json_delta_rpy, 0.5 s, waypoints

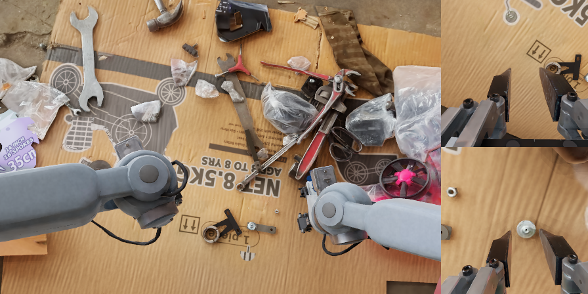R 258 -156 15, 0 3 -100, 24 -97 -3, 29. L 248 167 200, 0 3 -100, 50 -87 -3, 28. Camera 126 42 1218, 24 2 -97, 6 -100 0

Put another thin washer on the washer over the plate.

{"right": {"position": {"x": 1.7, "y": -0.6, "z": -2.5}, "rotation": {"roll": -0.1, "pitch": -0.1, "yaw": 0.0}, "grip": 0.28}, "left": {"position": {"x": 0.3, "y": 0.1, "z": 0.2}}}
